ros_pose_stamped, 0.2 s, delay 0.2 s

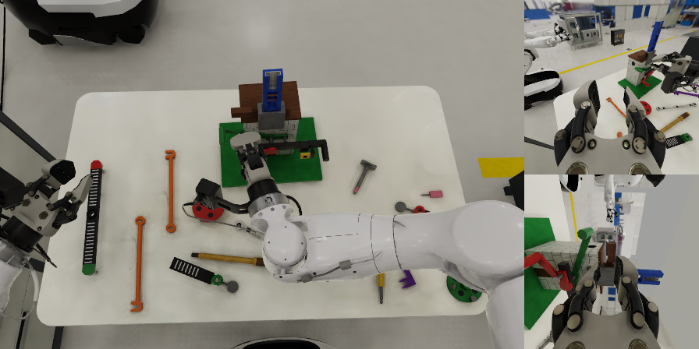R 558 68 204, 96 26 -10, 10 1 100, 23. L 469 356 281, 80 -59 -3, -59 -80 0, 41. Camera 186 53 897, 39 -2 -92, -6 -100 0
right_pose: {position: {x: 0.5578, y: 0.0678, z: 0.2039}, orientation: {x: 0.455, y: 0.585, z: 0.537, w: 0.404}}
right_gripper: {position: 0.0227}
left_pose: {position: {x: 0.4692, y: 0.3557, z: 0.2809}, orientation: {x: 0.682, y: -0.226, z: 0.661, w: 0.216}}
left_gripper: {position: 0.0409}

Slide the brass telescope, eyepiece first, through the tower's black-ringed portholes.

right_pose: {position: {x: 0.5105, y: 0.0567, z: 0.1903}, orientation: {x: 0.545, y: 0.623, z: 0.469, w: 0.308}}
right_gripper: {position: 0.0374}
left_pose: {position: {x: 0.4692, y: 0.3558, z: 0.2811}, orientation: {x: 0.683, y: -0.225, z: 0.661, w: 0.216}}
left_gripper: {position: 0.0396}
